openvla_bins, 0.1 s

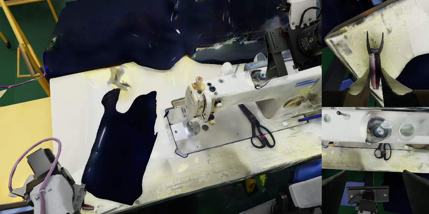R 297 -91 600, -16 7 98, 95 -26 17, 87. L -238 285 721, -23 50 84, 17 -82 54, 16. Camera 783, 0 -53 -85

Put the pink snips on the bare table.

128 128 128 128 128 128 255 128 128 128 128 128 128 0
